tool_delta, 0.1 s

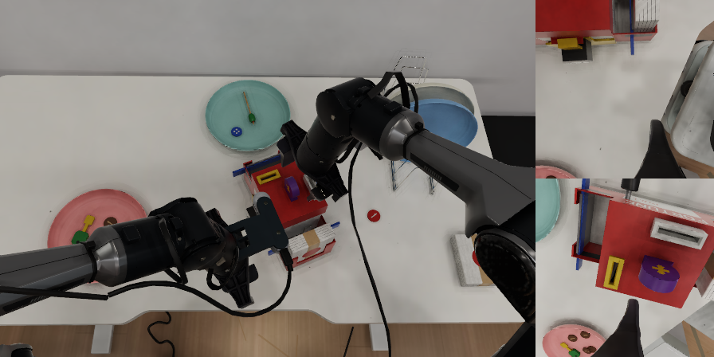R 70 643 321, -18 98 3, 58 13 -81, 67. L -27 656 177, 22 97 11, 39 2 -92, 38. Camera 854, 2 90 44, 100 -2 0

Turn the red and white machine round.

R503493512494508511499 L500500500500500500499
